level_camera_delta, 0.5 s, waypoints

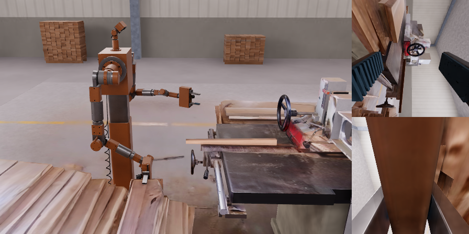R -160 897 1437, -2 1 -100, -1 100 1, 19. L 172 720 2369, 85 0 -53, 1 -100 1, 69. Base. Camera 841, 0 34 94, 100 0 0

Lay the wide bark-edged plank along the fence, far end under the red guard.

R527398510498491501481 L500500500500500500501 B500500500
